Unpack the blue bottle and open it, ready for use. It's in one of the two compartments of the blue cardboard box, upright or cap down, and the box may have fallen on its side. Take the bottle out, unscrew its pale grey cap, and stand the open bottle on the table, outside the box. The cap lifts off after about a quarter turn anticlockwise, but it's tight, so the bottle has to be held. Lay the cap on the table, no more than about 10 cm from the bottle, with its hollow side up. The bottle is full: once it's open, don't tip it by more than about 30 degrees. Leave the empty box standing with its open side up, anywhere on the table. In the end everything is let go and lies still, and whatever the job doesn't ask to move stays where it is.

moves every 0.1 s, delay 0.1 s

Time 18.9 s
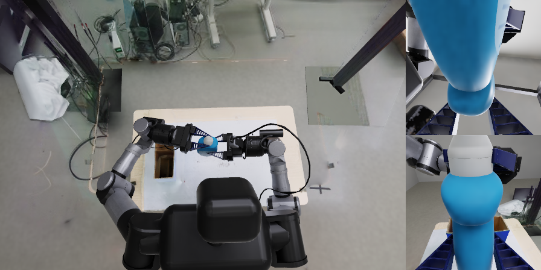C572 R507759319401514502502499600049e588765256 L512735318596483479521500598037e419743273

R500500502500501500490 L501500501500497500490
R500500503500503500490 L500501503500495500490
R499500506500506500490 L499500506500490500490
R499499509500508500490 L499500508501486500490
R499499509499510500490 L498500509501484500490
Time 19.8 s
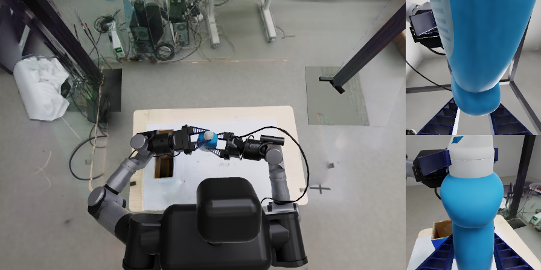C572 R507759325404514523523501597049e588767249 L512735325597483515484499599037e411747258

R500499510500510500490 L498500508501483500490
R500499510499511500490 L499499509501482500490
R499499510500511500490e504500489 L499499508501483500490
R499498510500511501490e507499490 L499498507501483499490
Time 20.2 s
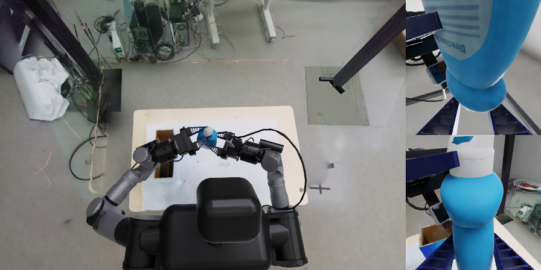C572 R507759329408515537537501593049e588768244 L512735330590483540459497591037e410751248

R500499510500510500490 L499499508501483499490e511515480
R501500511500510500490 L500498508501483500490
R500499511500511501490 L500496508501483500490
R500499510499511501490e497501492 L500495507501483499490
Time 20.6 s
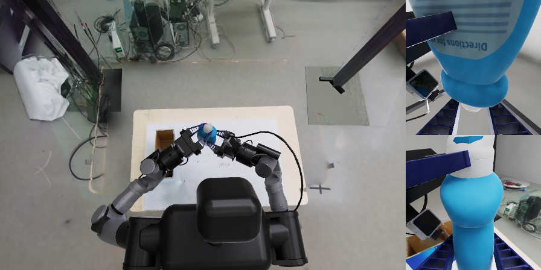C572 R506759334415515550551501586049e587768240 L511734334577482562437496577037e414756241

R500499510499510500490e500500495 L500496507500484499490
R501500508500508499490 L501493504500489499490
R501499506500506501490 L501489502501492500490
R501499503e507498501 L501486500501496500490
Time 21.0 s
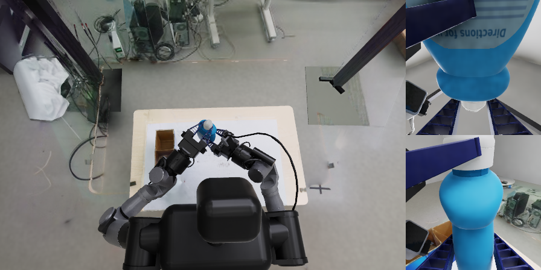C572 R506759337422515560561502579049e585769238 L511732337562481576422496563037e419760239

R501500502e514496504 L502486499
R502502502 L501488499
R502500502 L501491499
R502500502 L501493500
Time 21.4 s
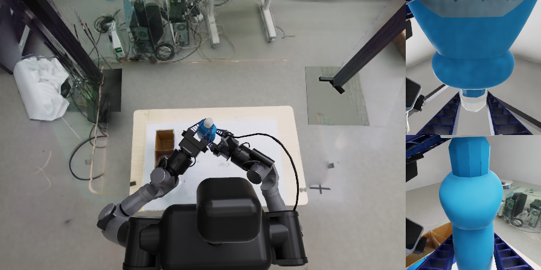C572 R506759337422514561562503578049e588768238 L511727337560481577421496561037e418759243

Re508497504 L500494500
Re509497504 L500494500
L500494500
L500494500
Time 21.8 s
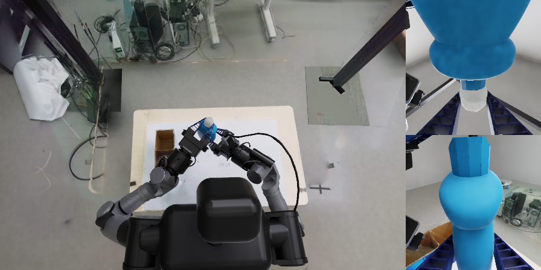C572 R507759338423514562563503578049e590767239 L511725337560481577421496561037e417757245

L500497500
hold
hold
hold
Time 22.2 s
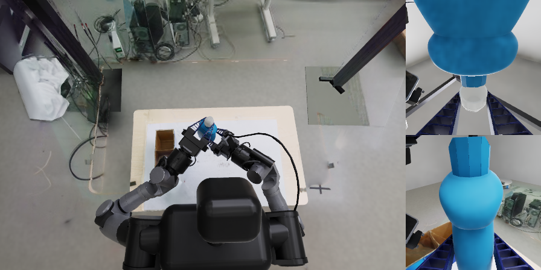C572 R507759338423514562563503578049e590767239 L511724337561481577421496561037e416757246

hold
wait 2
L491500488
L482499476
L485500480
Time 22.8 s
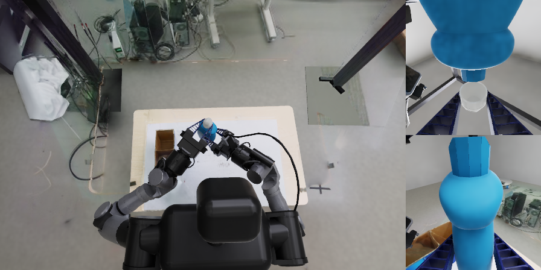C572 R507759338423514562563503578049e590767239 L509724334561481577421496561037e415756242

R500501500 L484511489502500503490
L480522493503500507490
R500501499 L479526497502499507490
R501504498e507498498 L483527501503499508490
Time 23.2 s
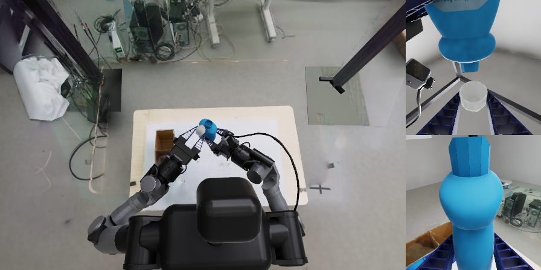C572 R507759338423514562563503578049e590767239 L502729329562482576422489561037e412756230

R502506496e507498496 L483531505504498509490
R503508496500501499490 L481535507504498510490
R502506497 L486524505502499506490
R502507496 L487524505502499506490
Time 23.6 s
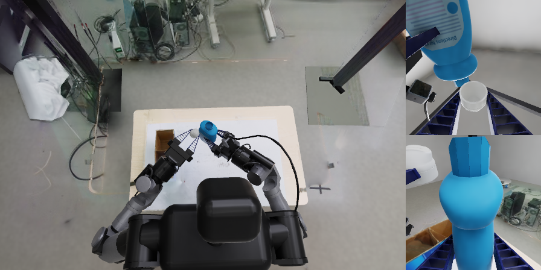C572 R508761337423515562563502577049e592767237 L496740330563485576423476559037e417758221

R503509495 L486529505504500509490
R505513494499501500490 L481536507504499510490
R503509496 L486523505503499507490
R504511494499501499490 L487524505502499507490
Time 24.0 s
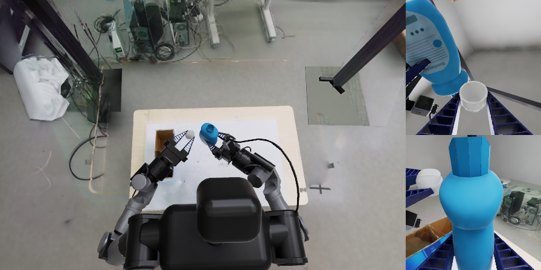C572 R509765335424515563564502577049e593766233 L491751332565488575426464557037e421761218

R506515493500502499490 L486529505504500509490
R505513494 L487524505503499506490
R505514493499501500490 L494510502513499520490
R506517491499502500490 L499502500525499538490
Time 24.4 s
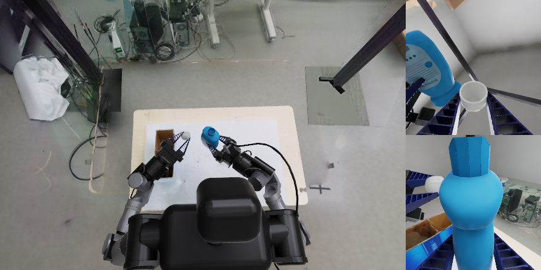C572 R511769333425516565566501576049e594765229 L487760334566491575432449553037e424762218

R507522490 L499499500530501543490
R507521490499502499490 L499498500530502542490e492496506
R508521490499502499490 L500499500530503542490e493497506
R508520489499502499490 L500498500531504542490
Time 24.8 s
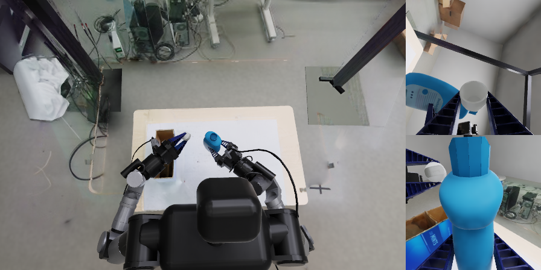C572 R514777329427516567568501574049e596764223 L486761334569501572480404520037e420760221

R508521490499502499490 L500499500532506542490
R507521490499502499490 L500499500532507541490
R508521490499502499490 L500499500532508540490
R508520490499502500490 L500499499532509540490
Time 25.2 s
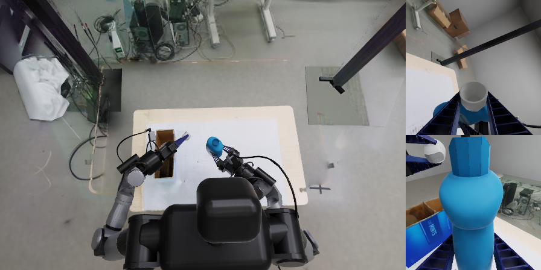C572 R517785325429518569570500572049e599761219 L486761334572510569539412472037e415758224

R507521490499502499490 L504506495519506525490
R507522489499502499490 L508512491507503510490e507505494
R506518490e517490505 L512522485504503506490e513509487
R506517492499501499490 L515527482505503508490
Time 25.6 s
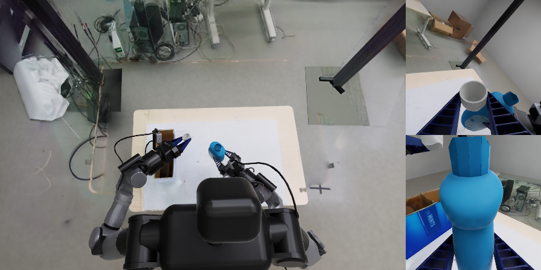C572 R520792322432518571572500570049e604758218 L489763331573515566560439448037e414757224

R504513494 L515529482504503508490
R504513494499501500490 L515527482505503508490
R503514494499501499490 L515528482505503508490
R503514494e503498502 L516530481505503508490
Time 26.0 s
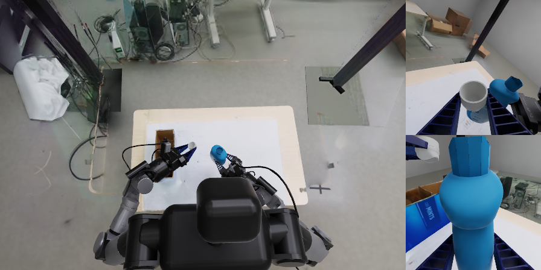C572 R522798319433520572573500568049e609755221 L495774324574519564564451440037e418759218

R503513496500501500490 L515530481505503508490
R502514498 L515530481504503508490
R500515498 L515530481505503508490
R500514499 L516529481505503508490
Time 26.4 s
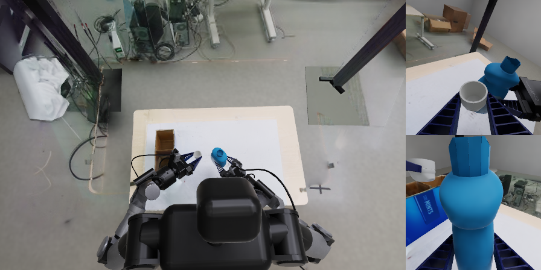C572 R523803318434520572574500567049e611755224 L501786317575522562566465433037e422760213

R500514499 L516530481504503508490
R500514500 L515529481505504508490
R500515500 L515530481505504508490
R500514500 L516530481504503507490
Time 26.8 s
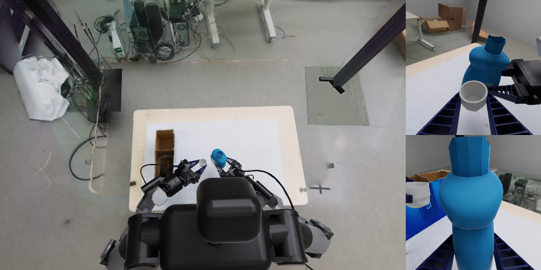C572 R523809318434520572574500567049e611755229 L507797309575526561565480427037e424760211

R500514499 L516530480505504507490e490497508
R500514500 L515531481505504507490e468491531
R499515500 L514532481505505508490e472492539
R498514500 L515530481504505507490e489499530
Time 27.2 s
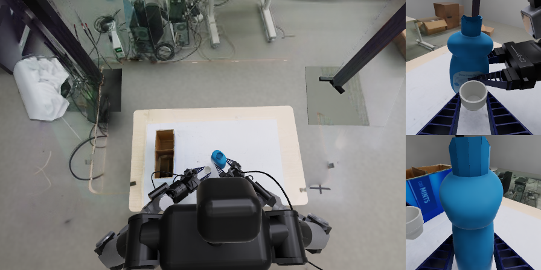C572 R523814318434520572574500568049e611756233 L513809302575529560564492423037e419759217

R498514500 L511533486503504505490e496502532
R499513500 L506537493501502503490
R499513500 L502537496501502503490
R499512500 L502534496
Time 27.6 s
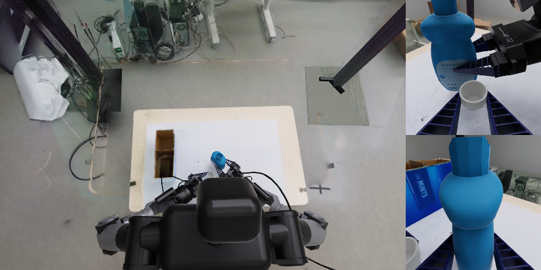C572 R523820318434520572574500568049e609757236 L517822298576531558561499421037e416759231

R499510500 L501529498
R499508500 L500525499
R498506500 L499520499
R498505500 L500516499
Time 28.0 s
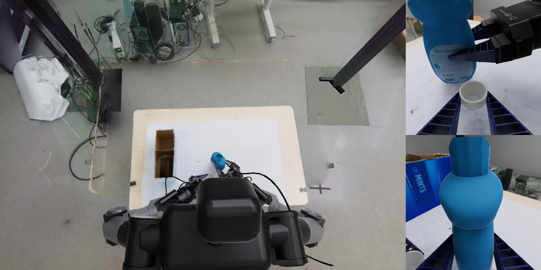C572 R523824318434520572574500568049e607758238 L517832298576531558561499421037e420761239

R498503500 L500512500
R499502500 L500509500
R499501500 L500508499
R498502500 L500507499
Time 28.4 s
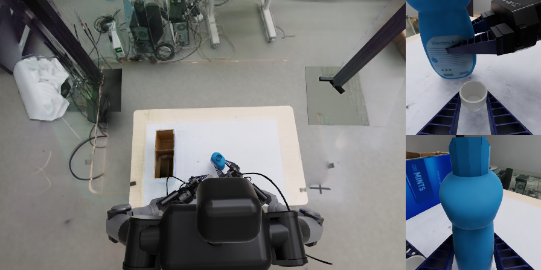C572 R523825318434520572574500568049e606759238 L517837298576531558561500421037e423762241

R498502500 L500507500
R498501500 L500507500
R499501500 L501506500
L501506499
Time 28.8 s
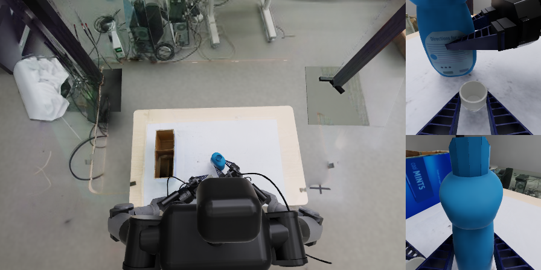C572 R523826318434520572574500568049e606759239 L517839298576531558561500421037e425763242

L501503500
R498500500 L500502499
R498500500
hold
